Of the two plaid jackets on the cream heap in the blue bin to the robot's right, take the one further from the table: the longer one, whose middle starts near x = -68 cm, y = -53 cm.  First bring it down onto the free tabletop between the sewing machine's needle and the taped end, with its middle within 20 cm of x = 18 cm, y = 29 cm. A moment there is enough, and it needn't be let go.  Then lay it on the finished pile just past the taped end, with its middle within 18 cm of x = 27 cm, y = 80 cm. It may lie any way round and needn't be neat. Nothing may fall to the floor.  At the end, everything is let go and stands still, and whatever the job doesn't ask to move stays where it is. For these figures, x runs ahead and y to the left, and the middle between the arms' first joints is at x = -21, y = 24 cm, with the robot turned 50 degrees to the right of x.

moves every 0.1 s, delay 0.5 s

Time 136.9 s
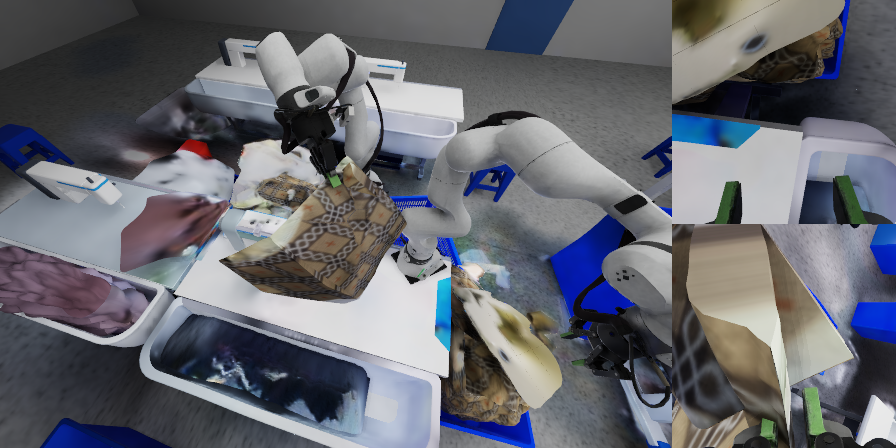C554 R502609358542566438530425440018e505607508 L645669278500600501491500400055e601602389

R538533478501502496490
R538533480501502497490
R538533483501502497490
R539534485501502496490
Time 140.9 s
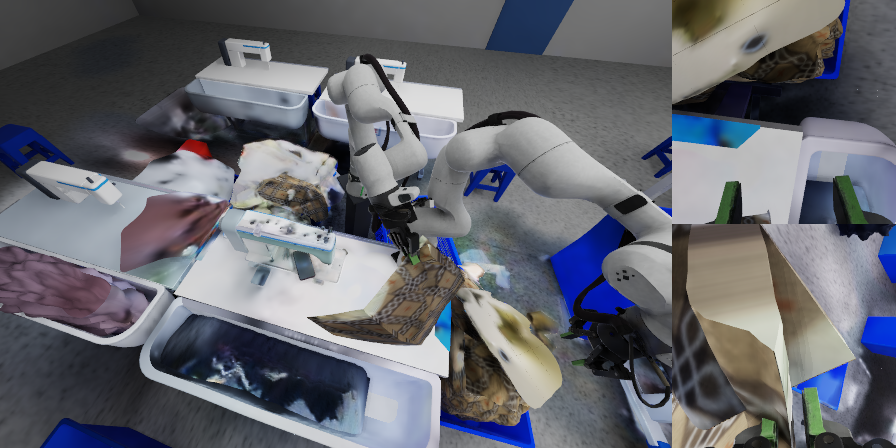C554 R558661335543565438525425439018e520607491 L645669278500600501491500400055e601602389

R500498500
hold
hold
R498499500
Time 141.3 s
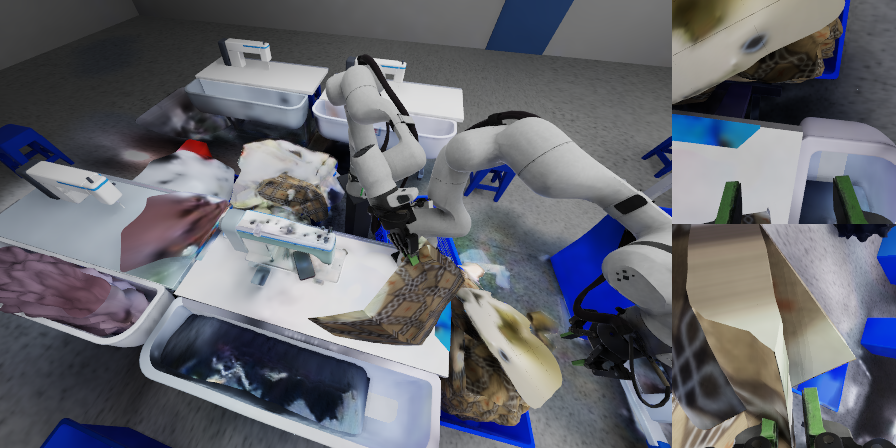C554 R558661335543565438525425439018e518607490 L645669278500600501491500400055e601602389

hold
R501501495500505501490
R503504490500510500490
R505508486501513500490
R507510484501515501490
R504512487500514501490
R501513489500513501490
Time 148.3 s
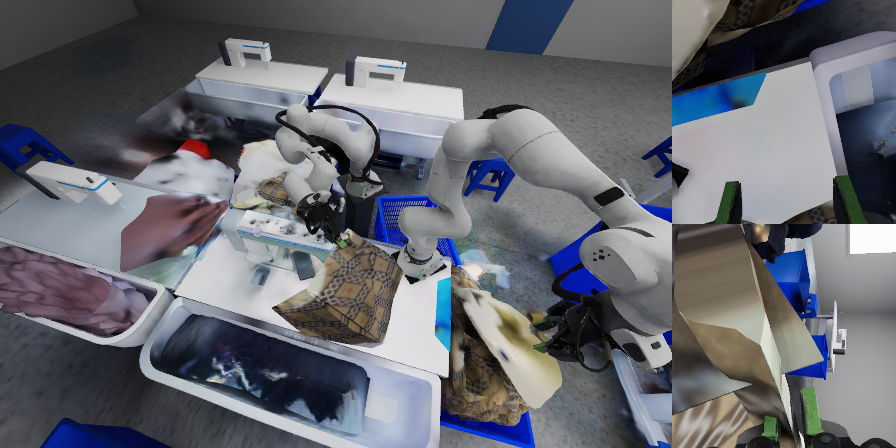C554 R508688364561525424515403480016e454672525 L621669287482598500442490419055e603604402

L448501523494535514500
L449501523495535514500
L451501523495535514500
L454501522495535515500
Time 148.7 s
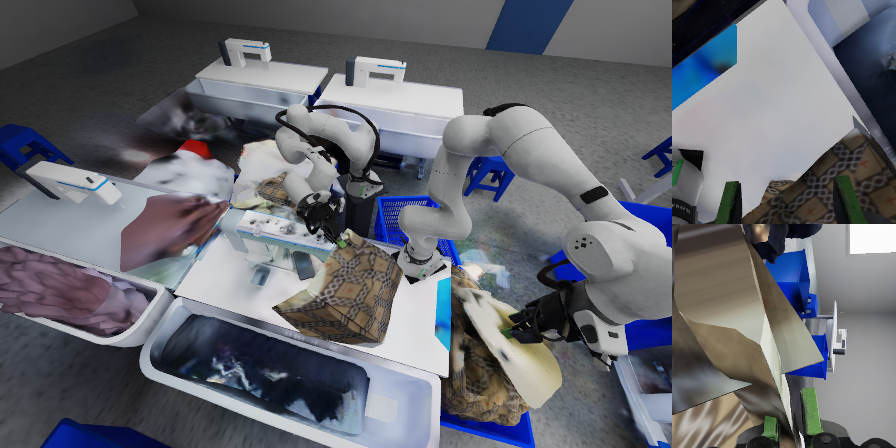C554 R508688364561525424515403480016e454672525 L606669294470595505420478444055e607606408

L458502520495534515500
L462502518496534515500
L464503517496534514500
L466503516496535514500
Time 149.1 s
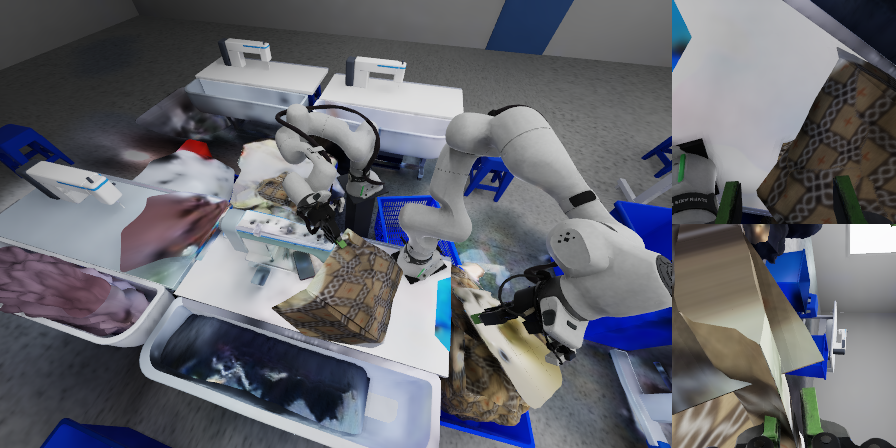C554 R508688364561525424515403480016e454672525 L592669300463592512410467472055e610607410

L460506519497531513500
L455508522498526511500
L444514529499517508500
L436519535499510505500
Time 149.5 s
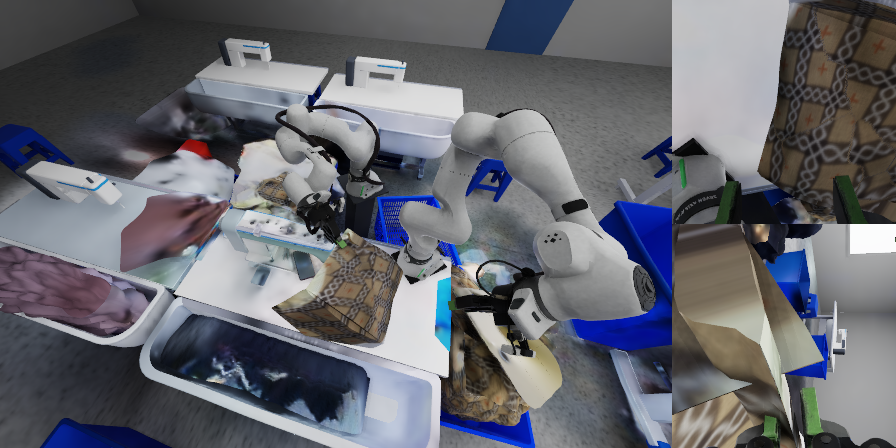C554 R508688364561525424515403480016e454672525 L579670307457587524412453510055e615608409

L433527540498504503500
L433533542
L441533540
L449531536499497501500
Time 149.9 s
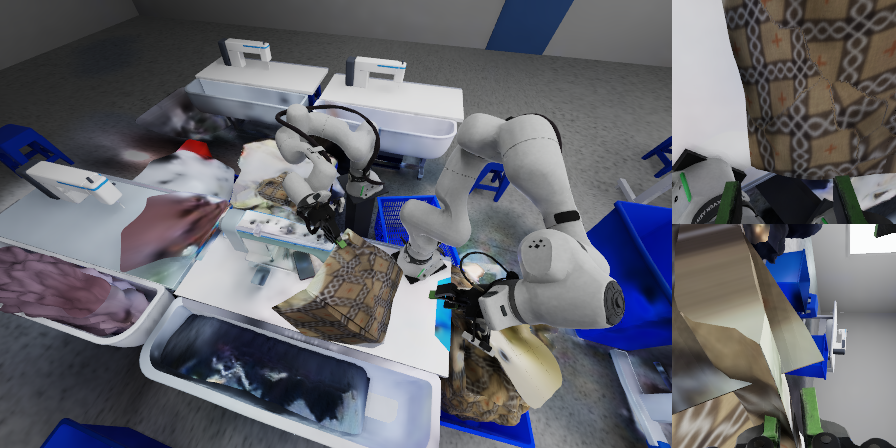C554 R508688364561525424515403480016e454672525 L567671312456583534421446530055e618608407

L461525527499497501500
L469519520499496501500
L480511511499496502500
L488505505499496502500
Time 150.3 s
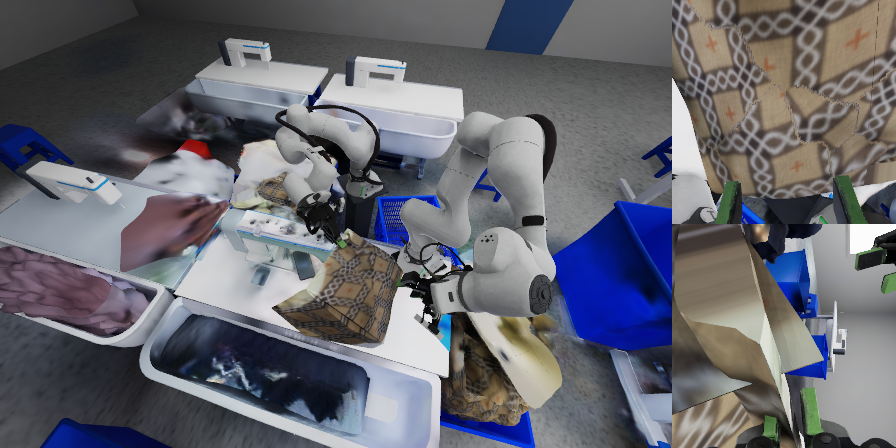C554 R508688364561525424515403480016e454672525 L547680324457583536424445536055e619610410

L493500501499497502500
L494499499500497501500
L494498498500497501500
L494499498500497501500
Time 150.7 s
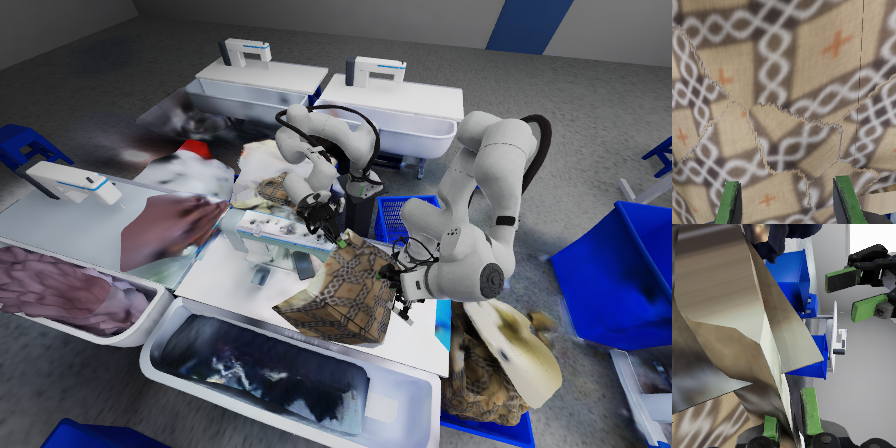C554 R508688364561525424515403480016e454672525 L537687332457583536424446536055e621611413

L495500499
L497500500
hold
hold
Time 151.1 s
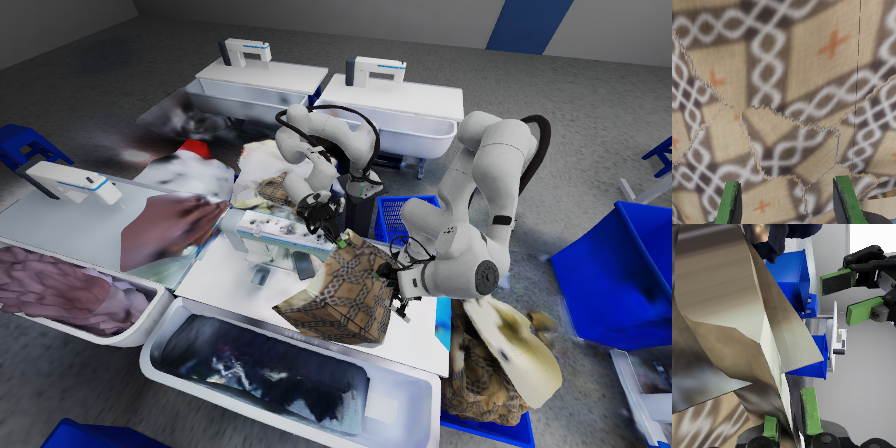C554 R508688364561525424515403480016e454672525 L537687333456583535424445535055e622612414

hold
hold
hold
hold
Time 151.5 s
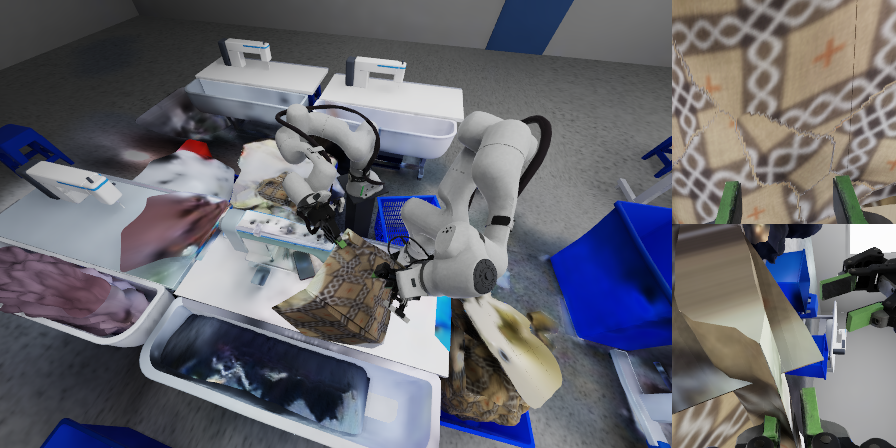C554 R508688364561525424515403480016e454672525 L536687333455583534424445534055e623612413

hold
L498504501
L496509502
L491517505
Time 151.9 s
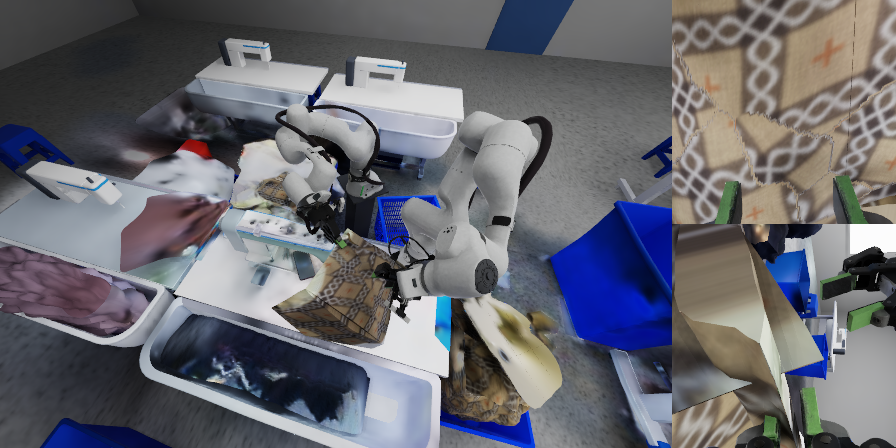C554 R508688364561525424515403480016e454672525 L536687333455582534424444534055e623612413

L488524508
L484533511501501500500
L481540513
L482538512
L484534510
L488526507
L491520504
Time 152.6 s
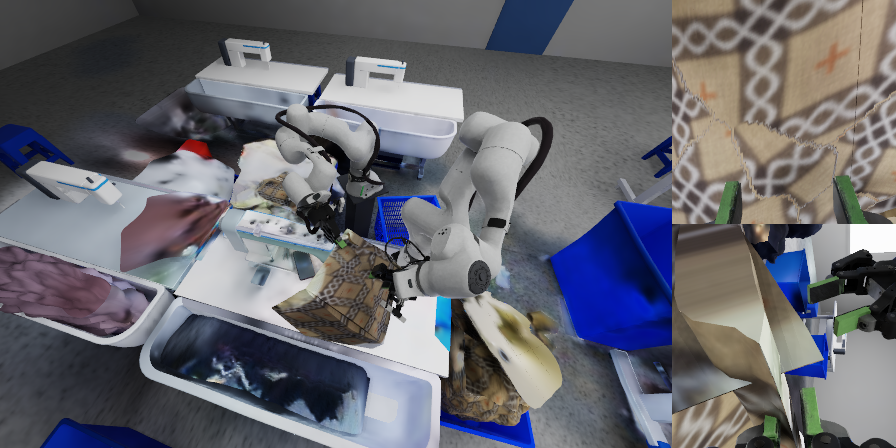C554 R508688364561525424515403480016e454672525 L532694335454582534424444533055e623612412

L494513501499502500460
L497508499499503500460
L499504498499503500460
L500505498499503499460
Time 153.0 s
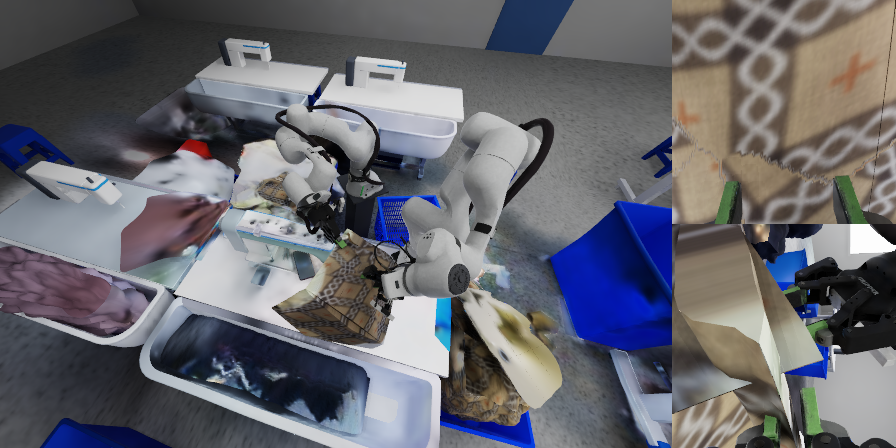C554 R508688364561525424515403480016e454672525 L527703339454582535423444531055e623611410

L500506499499503499470
L501506500499504499480
R502500499 L501506500499503499480
L501505500500503499480
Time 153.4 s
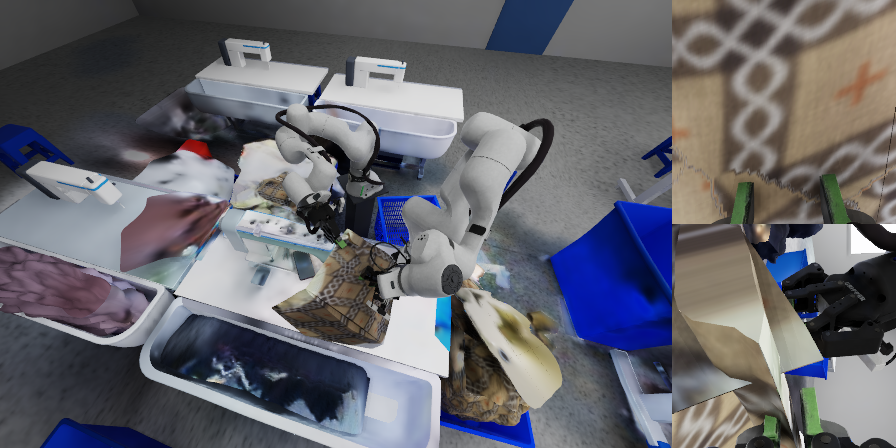C554 R507688364560525424515403480016e454672525 L526704339453581534423443530025e623611409

L501504499
L501503499
L501502499
L502501499
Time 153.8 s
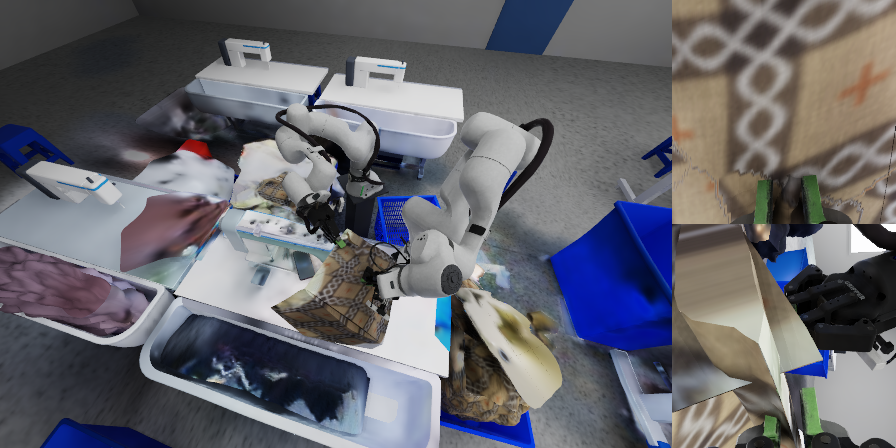C554 R507688364560525424515403480015e454672526 L526705339454582534424444532020e622610408

L502501499
L502500499
L502500500
hold
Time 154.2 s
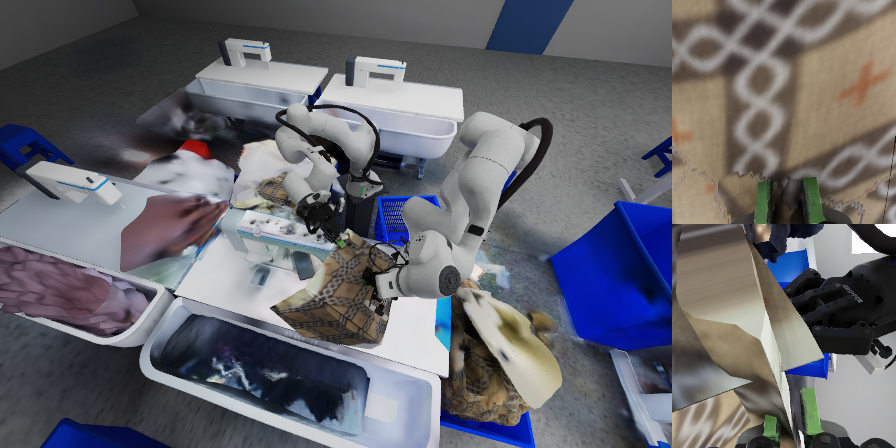C554 R508688364561525425515403480015e454672525 L525706339455582535424444534020e621610408

hold
R498499499
R498499499
R498499499
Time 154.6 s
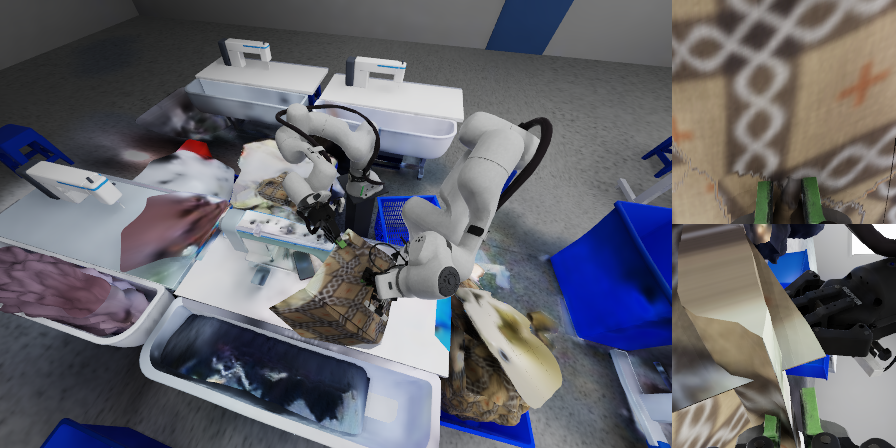C554 R508688364561525425515403480015e454672525 L526706339455582535424444534020e620609407

R498499499
R498499500
R498499500
R498499500
R498499500
R498499500499501499534
R498499500499501499534
R498499500499501499534
R501500501500500500525 L499498499
R504500502500499500515 L499496499
R505500502500499500506 L498495499
R505500502 L498495499
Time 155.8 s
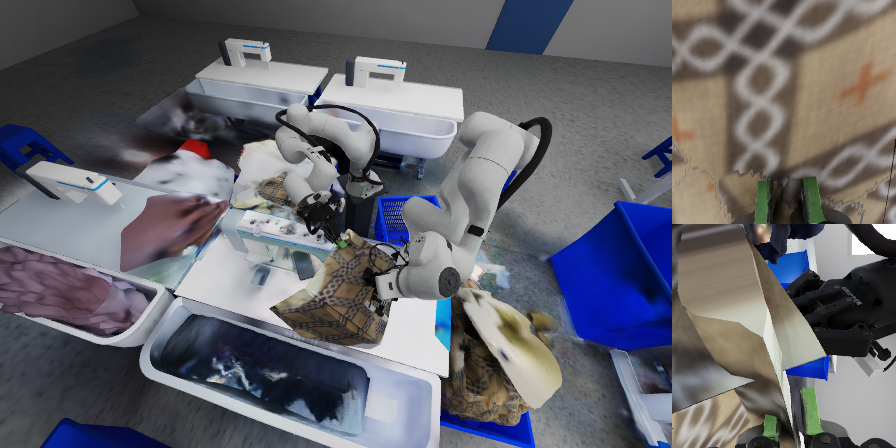C554 R507688364560525424515403480024e454672525 L526706339455582536424444533020e620609407

R505500502 L498495499
R504500502 L499495499
R502500501 L499496499
L499497499
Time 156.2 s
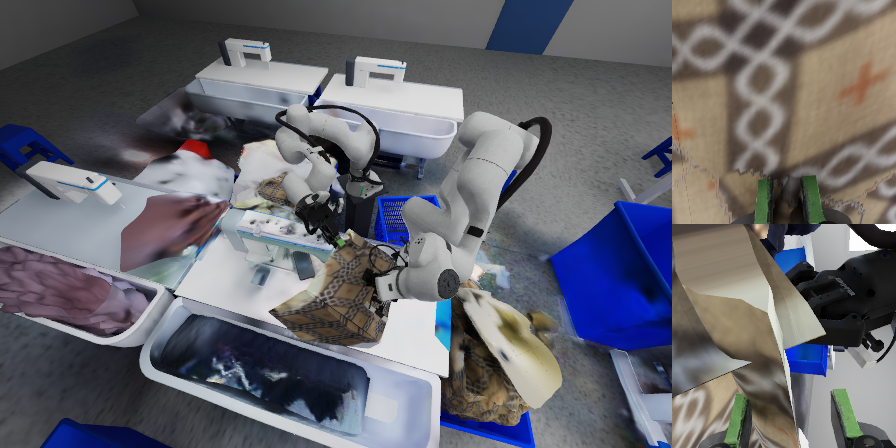C554 R506688363560524424514403480050e454673525 L526707339456582537424444533020e620609407

L499498499
hold
R494495508
R488490515
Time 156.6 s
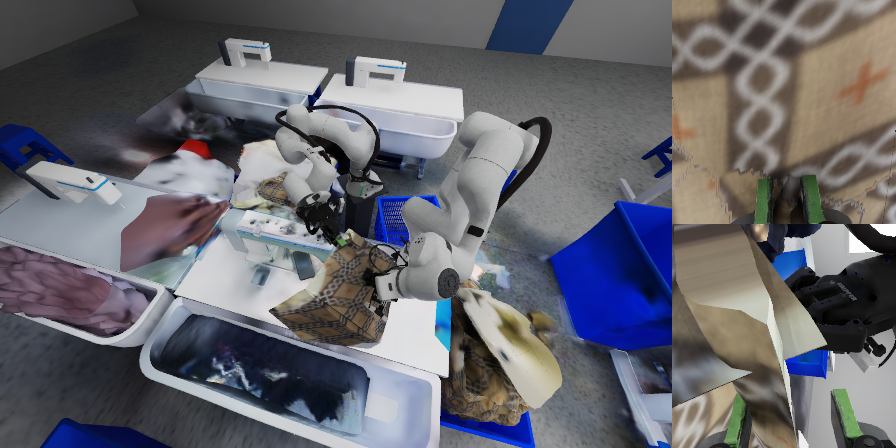C554 R508688364561524424514403480050e454673525 L526706339456582536424444533020e620609407

R482486523
R480483528
R480482531
R482482531
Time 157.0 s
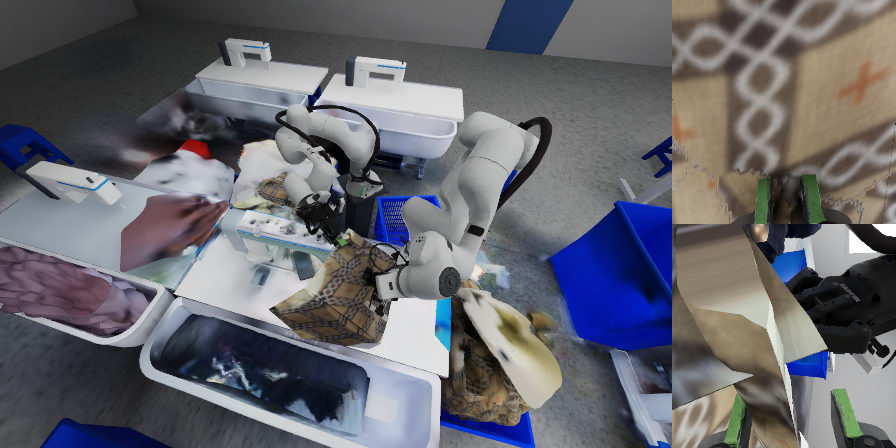C554 R508688364561524424514403480050e454673526 L526706339455582536424444534020e620609408

R481479532503499502500 L499495499497499499490
R479477534506499505500 L497490499495498497490
R483481528507499505500 L498489499495499497490
R482482529510499506500 L498487500494499496490
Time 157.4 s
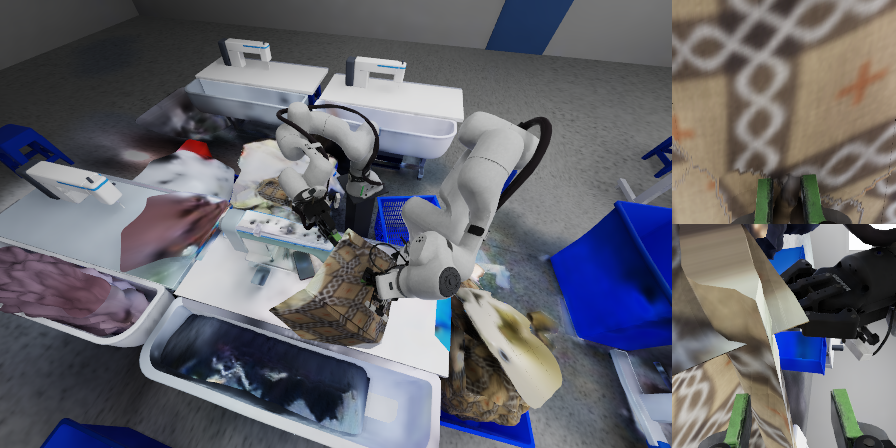C554 R501684369560524424515403480050e455673533 L526706339455582535424444533020e620610408

R480484530512500507500 L498486499494499496490
R480486527512500507500 L499487499495499496490
R475484528513501508500 L499486498495498496490
R473484529514502509500 L500486498495498496490
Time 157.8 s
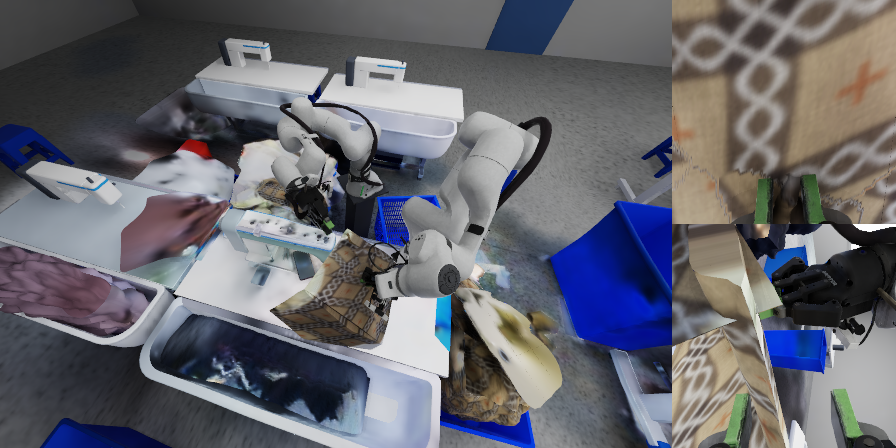C554 R495677378560527424517404480050e458672542 L525704339456584533423446534020e621610409

R474486526513502508500 L501487498495499496490
R474486526514502508500 L503487497494499493490
R475486525514502508500 L504486496493499490490
R477488521512502507500 L505484495493499487490
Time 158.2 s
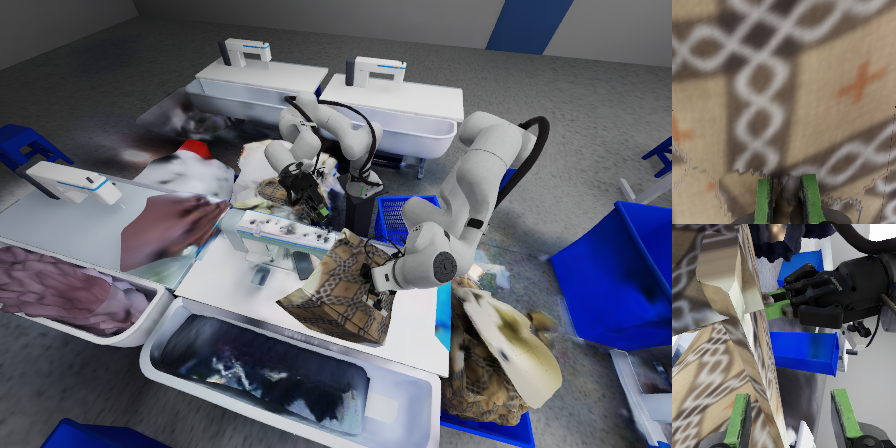C554 R490670387559534427522406475050e462668550 L524700338458587528421450535020e622612412

R480490517511502506500 L505483495493499486490
R486496511509502504500 L506483494493498485490
R491500505508501503500 L507483493493498485490e479496510
R494502502507501502500 L507485492493498485490
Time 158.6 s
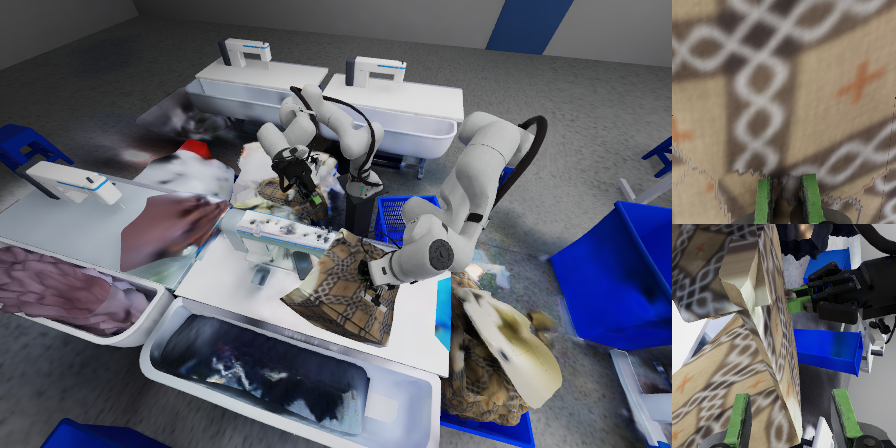C554 R483664395556544430529410467050e466663556 L523696338462590521418457537020e623613414

R495503501506501502500 L508486491494499485490
R495502500505502501500 L508487489495498485490
R495501500505502501500 L508488488497498486490
R496501500505502501500 L507490488498498487490
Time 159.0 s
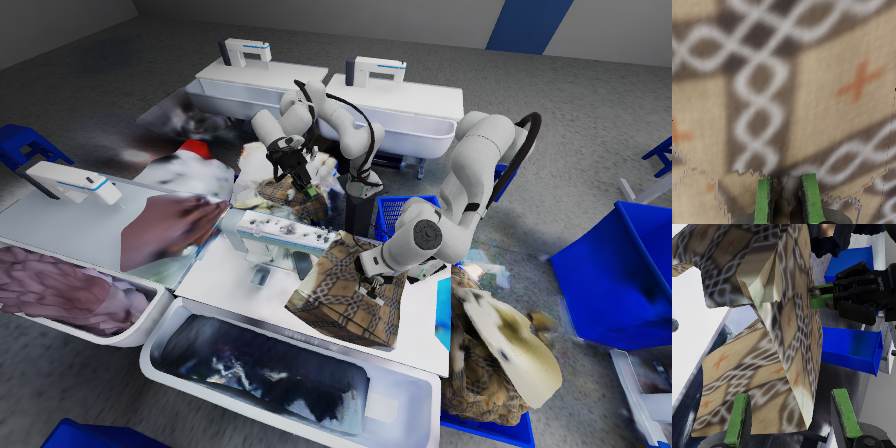C554 R480661399554549432532413463050e469659558 L523690336474596510412472539020e620613417

R497501500504501501500 L506494490500499490490
R498501500 L506496491500499491490
L506497491501499491490
L507497491500499491490
